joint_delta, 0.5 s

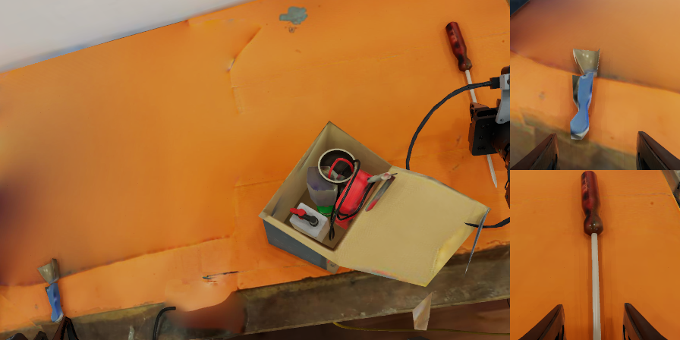R joints -19 102 37 28 -10 -7, 413 -343 52, 80 -10 -59, -12 -99 0, 39. L joints 75 90 16 28 52 34, 195 457 50, 87 22 -45, 28 -96 8, 52. Camera 151 -35 713, 35 13 -93, -17 -96 -20

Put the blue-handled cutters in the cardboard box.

L511541507576532512499
